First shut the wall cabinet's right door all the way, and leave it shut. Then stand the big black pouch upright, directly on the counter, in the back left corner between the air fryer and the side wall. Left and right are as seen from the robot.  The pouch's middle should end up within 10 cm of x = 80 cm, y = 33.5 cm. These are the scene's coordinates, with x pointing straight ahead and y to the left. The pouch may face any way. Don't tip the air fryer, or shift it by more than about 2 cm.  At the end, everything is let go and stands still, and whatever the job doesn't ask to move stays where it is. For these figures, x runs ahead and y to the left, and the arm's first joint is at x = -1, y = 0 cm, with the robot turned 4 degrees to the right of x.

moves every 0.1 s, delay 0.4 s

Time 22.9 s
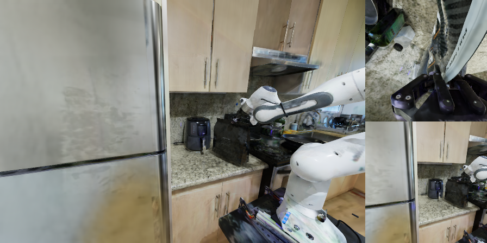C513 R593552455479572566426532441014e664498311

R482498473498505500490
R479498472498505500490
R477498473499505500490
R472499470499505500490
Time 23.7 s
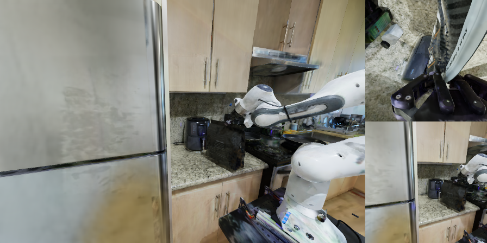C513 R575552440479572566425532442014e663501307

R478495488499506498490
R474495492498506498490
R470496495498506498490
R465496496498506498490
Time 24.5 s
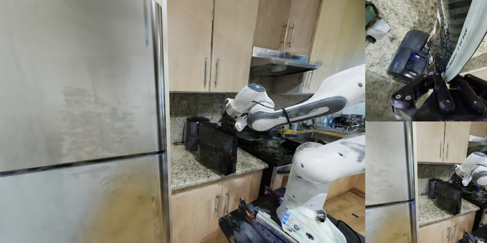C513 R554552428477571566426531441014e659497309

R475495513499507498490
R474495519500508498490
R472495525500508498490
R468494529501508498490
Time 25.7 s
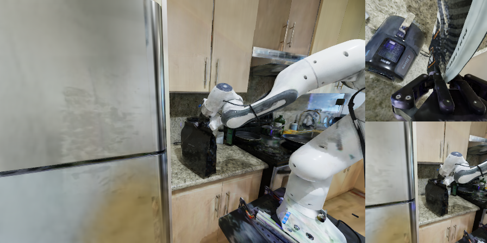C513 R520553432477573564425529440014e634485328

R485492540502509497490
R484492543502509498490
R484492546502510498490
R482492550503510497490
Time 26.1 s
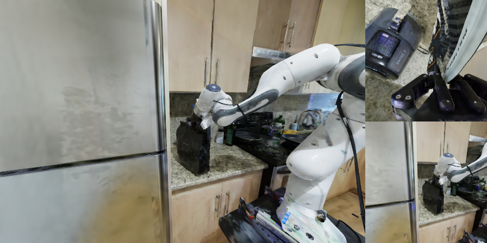C513 R511554438478574564424529441014e626483338

R488492544503510497490
R487492547503509498490
R486492549503510498490
R484492553503510497490
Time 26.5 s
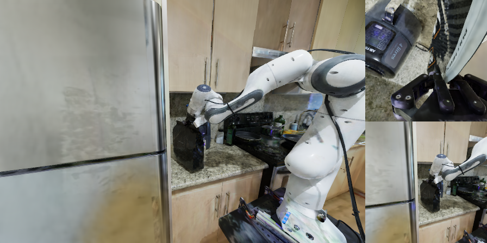C513 R503554446480574564423529443014e619484350

R490491545503510497490
R489492547503510498490
R488492548504510498490
R485492551504510497490
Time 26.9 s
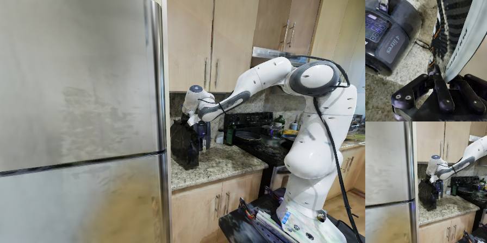C513 R496554456482574564422528445014e614486363

R490492543504509497490
R490493547504510497490
R490493550504510497490
R489492555505511497490
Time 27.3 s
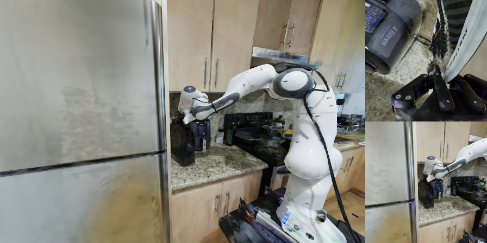C513 R490554466484575564420528447014e609491374

R493492547505509497490
R493496548504509496490
R493499549504509496490
R494500549504509495490
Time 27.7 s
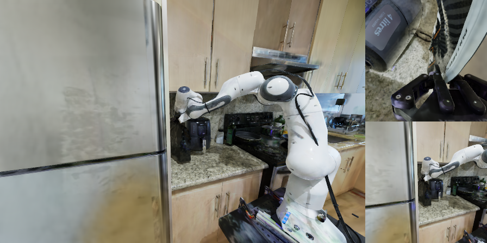C513 R484554476486575564418527450014e602497383

R495505545505508495490
R497508539505507495490
R500509532505507494490
R503507527505506494490
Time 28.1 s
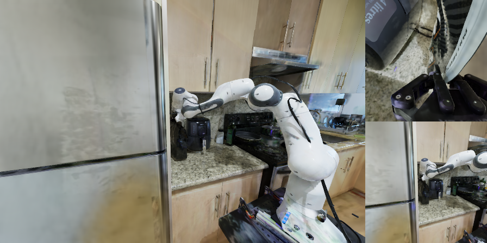C513 R479555486487575565415526454014e596505390

R507501520505506494490
R509498517505505494490
R511501514504505494490
R512504513504505494490
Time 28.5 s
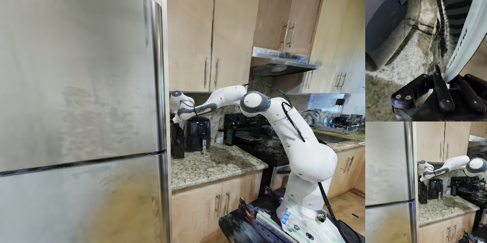C513 R476561494489575565414526456014e590512395

R512507512504505494490
R512510512504505494490
R512512512504505494490
R512512512504505494490
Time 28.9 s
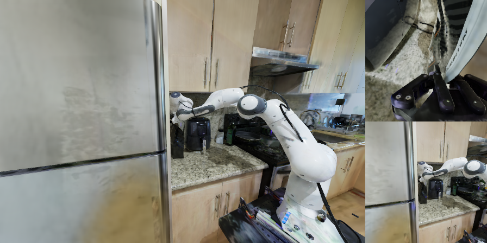C513 R475561495489575565414525456014e588515396

R513512512504505494490
R513512511504505494490
R513512511504505494490
R514512511504505494490
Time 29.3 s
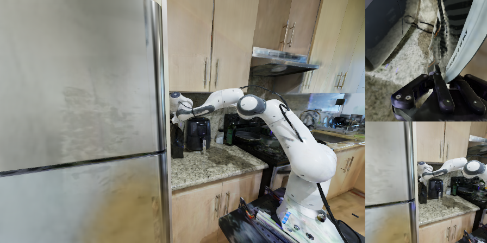C513 R474561496489575566414526456014e588516396

R514512511503505494490
R514511510503505495490
R512511507501505496490
R509510503500504497490
R506509500499502498490
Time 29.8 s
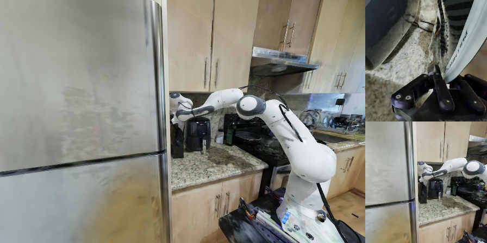C513 R475561497490573567414528457014e587516396

R504508498
R504508498498501499540
R504508498498501499540
R503508498498501499540
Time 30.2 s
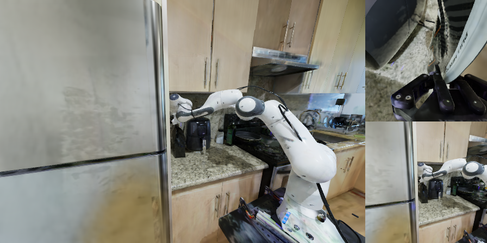C513 R477562499494572570413531461014e586517396

R500507497498500499536
R499507497498499500526
R496508495498498501516
R493508493498498501507
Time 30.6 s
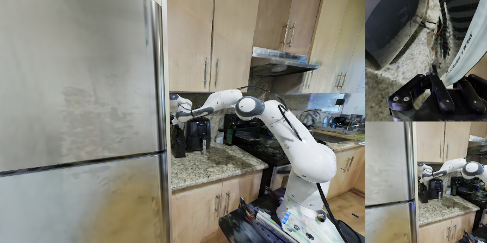C513 R478562499496572569413532462035e586517396

R491508491498497501500
R491508492498497501500
R492507492498497501500
R492507493498498501500
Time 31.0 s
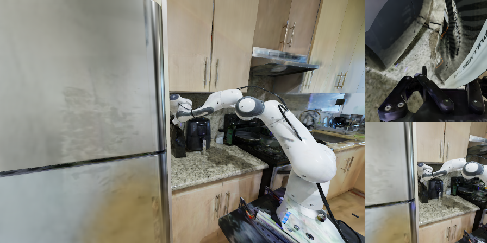C513 R480562501498572570413533464061e586517396

R492507493498498501500
R492507493498498501500
R493507493498498501500
R496500488498498501500
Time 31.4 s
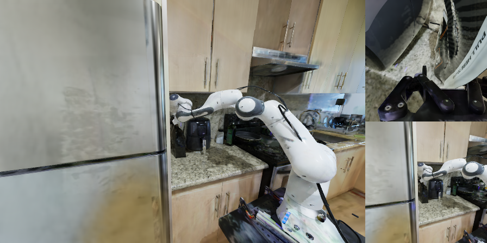C513 R479562500498572570413533463061e586517396

R498493483498498501500
R504480473498498501500
R510467464498498501500
R517454458
R524445456
R527448460
R527456464
R521472474
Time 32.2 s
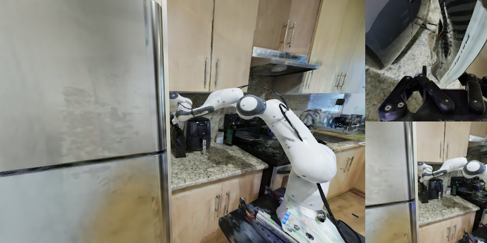C513 R478557494496572569414532462061e588513393

R516485483
R511494489
R508497492
R506496493
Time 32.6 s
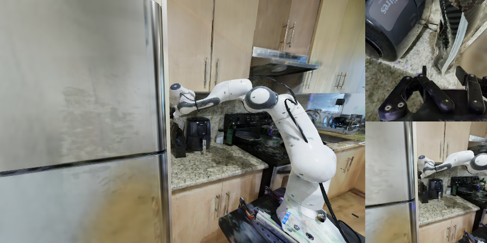C513 R483544486496572569413532462061e593505388

R505493494
R503493495
R501495497
R499498499
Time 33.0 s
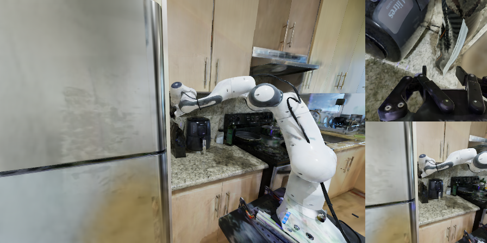C513 R485544484497573569413532462061e595502386

R498501501
R497502503
R497501503
R497500503
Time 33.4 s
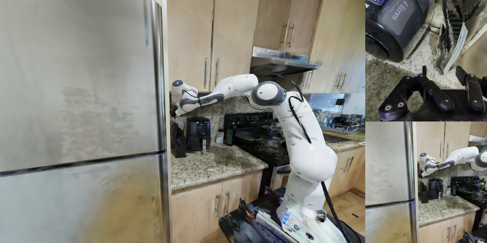C513 R487542482497573568413532462061e597500385

R497500502
R497500501
R498500501
R498501501
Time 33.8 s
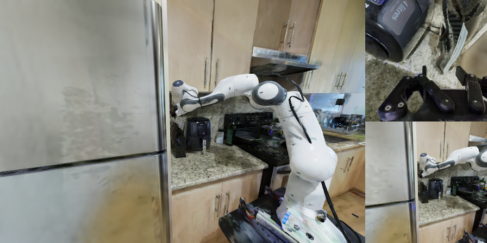C513 R487542483496573568413532462061e597500385

R498501501
R498501501
R498500502
R498500501
R498500501
R498499501
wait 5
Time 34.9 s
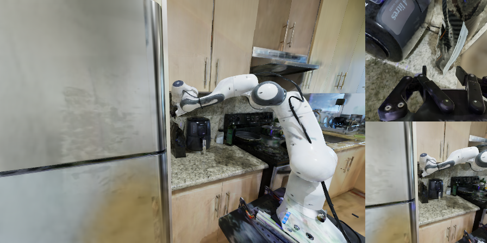C513 R486542483496573568414532461061e597501385

hold
hold
hold
hold
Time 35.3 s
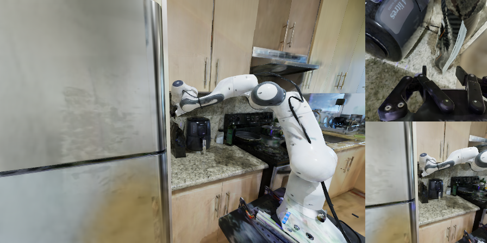C513 R485542483496573568414531461061e597501385

hold
hold
hold
hold
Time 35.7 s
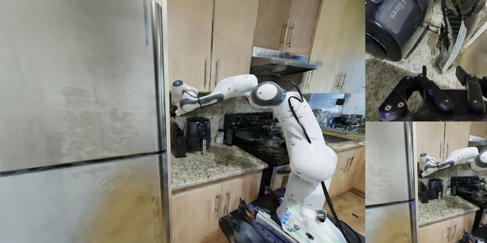C513 R485542483496573568414532461061e597501385

hold
hold
hold
hold
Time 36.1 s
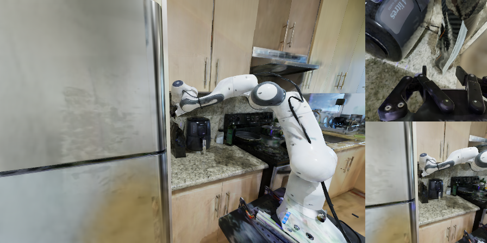C513 R485542483496573568414532461061e597501385

hold
hold
hold
hold
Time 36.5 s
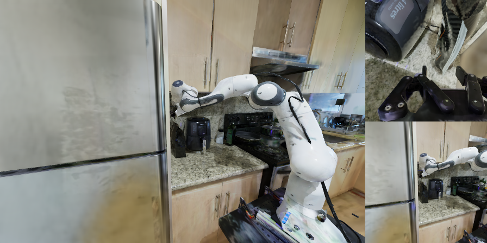C513 R486542483496573568414532461061e597501385

done
